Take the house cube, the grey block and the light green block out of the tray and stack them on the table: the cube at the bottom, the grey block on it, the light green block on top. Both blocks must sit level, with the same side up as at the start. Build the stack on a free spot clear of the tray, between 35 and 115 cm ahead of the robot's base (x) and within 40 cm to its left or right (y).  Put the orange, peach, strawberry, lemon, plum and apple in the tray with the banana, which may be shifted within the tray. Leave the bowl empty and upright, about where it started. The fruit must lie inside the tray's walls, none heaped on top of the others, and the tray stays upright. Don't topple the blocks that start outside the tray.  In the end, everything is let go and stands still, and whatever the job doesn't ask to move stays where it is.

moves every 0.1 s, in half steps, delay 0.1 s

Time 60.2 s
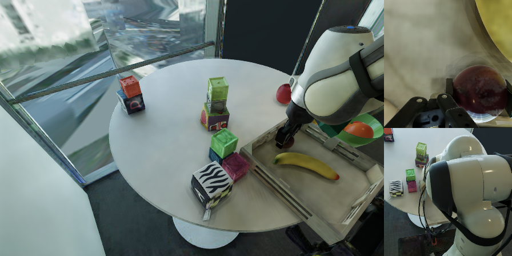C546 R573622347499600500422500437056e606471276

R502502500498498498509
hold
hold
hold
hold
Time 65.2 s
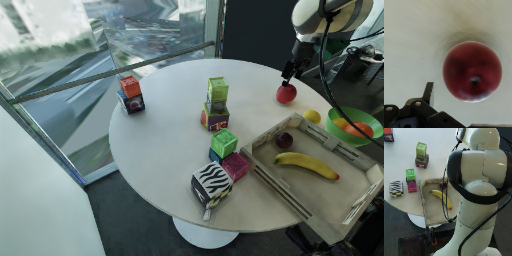C546 R596607411500600499421500439088e610491303

hold
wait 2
R501520504
R500540508
R502560509
R502572509
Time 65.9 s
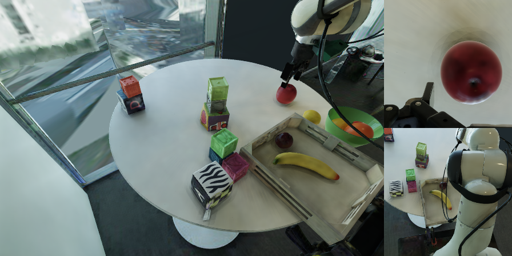C546 R596609411499600499421499439088e609492304

R502570509
R500564508
R501550506
R499540504
R499522504
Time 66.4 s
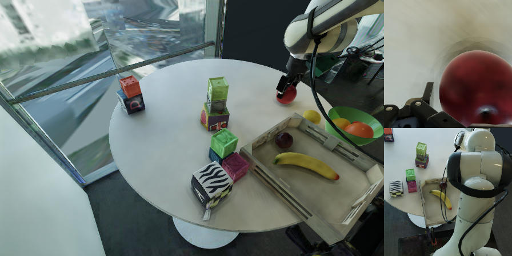C546 R596623411500600499421499439088e608498307

R499510504
R499500504502500498460
R499496504502500500460
R499496504502500500460
R502498502502500500460
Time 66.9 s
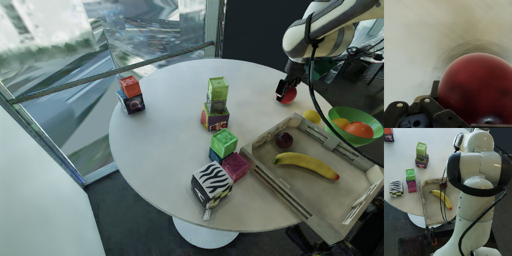C546 R596624411500600499421499439073e608499308

R502500500502500500460
R502500500502500500460
R500500498500500500460
hold
hold
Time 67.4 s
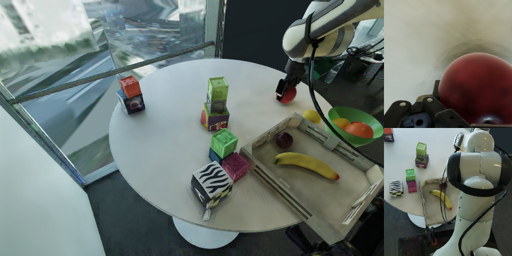C546 R596624411500600500421500439073e608499308

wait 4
R502474490500496500490
R501448484500492500490
R500414459500480500490
R499384436500472498490
R500386410498468498490
R502400392497468495490
